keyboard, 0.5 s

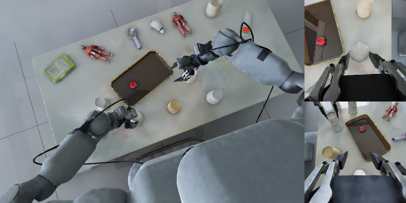R 104 1007 338, -56 82 -13, -23 0 97, 66. L -87 1086 143, 37 91 20, 48 0 -88, 55. Camera 1156, 0 98 20, 100 0 0

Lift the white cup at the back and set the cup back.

L> a62 r72 s32 x3
